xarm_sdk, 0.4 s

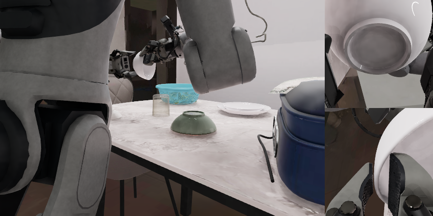R 330 -13 247, 19 97 -16, 74 -25 -63, 12. L 366 41 218, 1 -100 0, -17 0 99, 69. Camera -469 -392 222, 92 35 -18, 36 -93 0
right.set_servo_cartesian([330.1, -13.0, 246.7, -104.0, -49.6, -0.4])
right.set_gripper_position(86)
left.set_servo_cartesian([366.3, 40.6, 218.1, 89.9, -9.9, 0.6])
left.set_gripper_position(489)

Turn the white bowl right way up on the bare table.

right.set_servo_cartesian([338.9, -36.3, 239.6, -110.3, -49.2, 4.0])
right.set_gripper_position(0)
left.set_servo_cartesian([365.5, 70.1, 217.5, 89.9, -9.8, 0.6])
left.set_gripper_position(500)
